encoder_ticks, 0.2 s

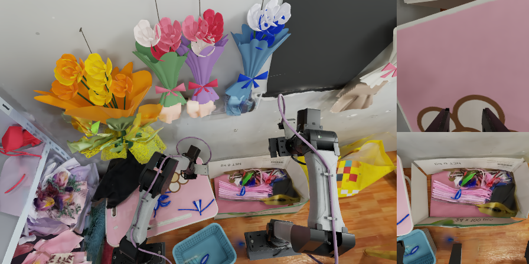R joints -14 75 89 -79 -6 -11, 272 -324 771, 44 -1 -90, -2 -100 0, 90. L joints -32 141 82 -18 0 63, 389 30 363, 20 -12 -97, -98 8 -21, 24. Camera -93 12 1455, 57 -3 -82, -10 -99 -3
1894,2897,3063,1149,1985,1923,90,1682,3655,2985,1847,2043,2766,24

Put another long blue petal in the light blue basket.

1894,2897,3063,1149,1985,1923,90,1772,3514,2815,1778,2044,2812,25
